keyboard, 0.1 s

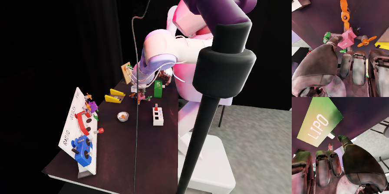R 167 496 959, -18 98 2, 10 0 99, 31, tips -52 -68 199, -48 -108 199, -28 -75 101, -8 -76 93, 11 -84 84. L -43 519 809, 0 100 2, -52 -2 86, 28, tips -48 77 195, -47 114 194, -28 79 96, -7 80 91, 13 87 82. Camera 597, 0 55 83, 100 0 0

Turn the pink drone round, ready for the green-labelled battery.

R> z2 L> a3 f1 w2 e4 x9
